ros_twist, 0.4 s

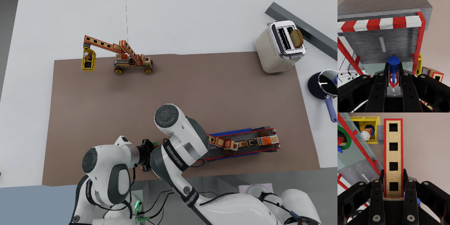R 390 62 193, -7 -22 -97, 95 -31 1, 32. L 306 195 167, 0 -50 -87, 100 1 0, 17. Camera 324 140 934, 23 -2 -97, -5 -100 1

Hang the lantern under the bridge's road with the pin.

right_twist: {linear: {x: 0.000, y: 0.000, z: 0.000}, angular: {x: 0.00, y: 0.00, z: 0.00}}
right_gripper: {position: 0.000}
left_twist: {linear: {x: 0.009, y: -0.025, z: -0.002}, angular: {x: -0.01, y: 0.00, z: -0.20}}
left_gripper: {position: 0.000}
